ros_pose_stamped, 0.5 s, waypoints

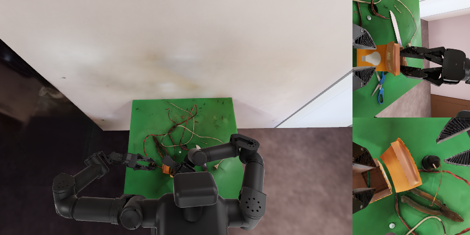R 218 71 156, 15 26 -95, 86 -50 0, 34. L 236 207 182, -11 -91 -41, -99 12 0, 30. Camera 49 49 1361, 39 2 -92, 1 -100 -1
right_pose: {position: {x: 0.2178, y: 0.0707, z: 0.1560}, orientation: {x: -0.857, y: -0.492, z: -0.132, w: 0.077}}
right_gripper: {position: 0.0344}
left_pose: {position: {x: 0.2357, y: 0.2065, z: 0.1824}, orientation: {x: 0.555, y: -0.630, z: 0.360, w: 0.407}}
left_gripper: {position: 0.0301}

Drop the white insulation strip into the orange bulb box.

right_pose: {position: {x: 0.2259, y: 0.0688, z: 0.1700}, orientation: {x: -0.857, y: -0.492, z: -0.132, w: 0.079}}
right_gripper: {position: 0.0422}
left_pose: {position: {x: 0.2359, y: 0.2073, z: 0.1820}, orientation: {x: 0.555, y: -0.630, z: 0.362, w: 0.405}}
left_gripper: {position: 0.0298}
